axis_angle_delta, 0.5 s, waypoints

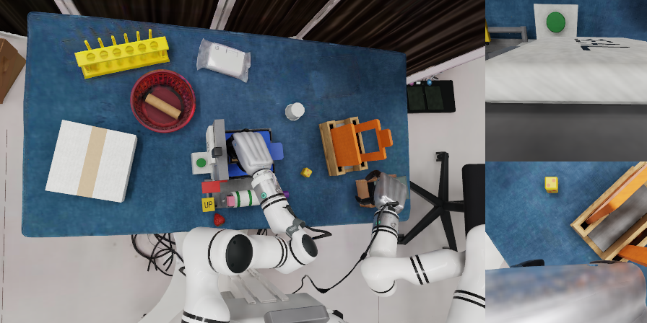R 331 -326 114, 13 22 -97, 85 -52 0, 56, tips -14 89 128, -29 135 148, -26 72 85, -38 80 64, -56 81 57. L 425 53 124, 2 -18 -98, 99 11 1, 49, tips 26 91 118, 48 137 139, 41 79 83, 54 82 67, 68 86 54. Camera 348 258 949, 6 -25 -97, 0 -97 25

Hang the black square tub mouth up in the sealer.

right position: 0.0 0.0 0.0; rotation: 0.39 -0.28 0.88 0.1; gripper: 5.3; thumb: 0.0 0.0 0.0; index: 0.0 0.0 0.0
left position: -0.2 0.0 -1.9; rotation: 0.75 0.66 0.03 0.7; gripper: 2.4; thumb: 0.0 0.0 0.0; index: 0.0 0.0 0.0; middle: 0.0 0.0 0.0; little: 0.0 0.0 0.0
